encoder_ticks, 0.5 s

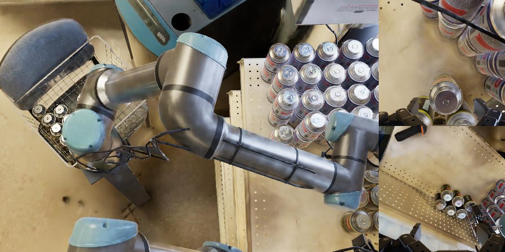R joints 45 -126 112 -94 -70 -41, 373 -358 398, 46 4 -89, 0 100 5, 87. L joints 40 -49 65 -106 -90 22, 587 -191 114, 1 -1 -100, 95 31 0, 87. Camera 57 -122 1312, 16 24 -96, 82 -57 0
2561,613,3317,980,1256,1585,87,2500,1491,2782,844,1024,2297,87

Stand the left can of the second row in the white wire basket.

2561,613,3317,980,1256,1585,88,2500,1516,2807,796,1024,2297,88
